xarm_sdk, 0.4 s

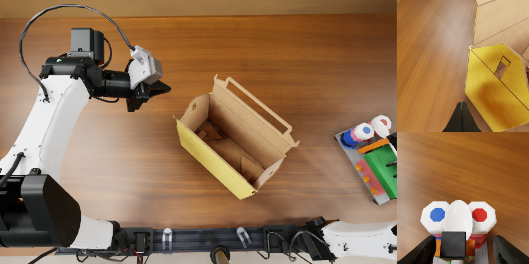R 241 -487 171, 76 32 -56, 39 -92 -1, 51. L 354 101 225, 15 -85 -50, -98 -19 2, 0. Camera 61 29 791, 31 -1 -95, -2 -100 0
right.set_servo_cartesian([240.8, -486.6, 170.5, -179.3, -55.9, 22.1])
right.set_gripper_position(449)
left.set_servo_cartesian([353.9, 101.2, 225.2, 177.2, -59.9, -76.7])
left.set_gripper_position(0)

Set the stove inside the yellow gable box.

right.set_servo_cartesian([245.1, -479.5, 171.0, -177.6, -55.9, 20.9])
right.set_gripper_position(440)
left.set_servo_cartesian([353.8, 101.0, 225.3, 177.2, -60.0, -76.7])
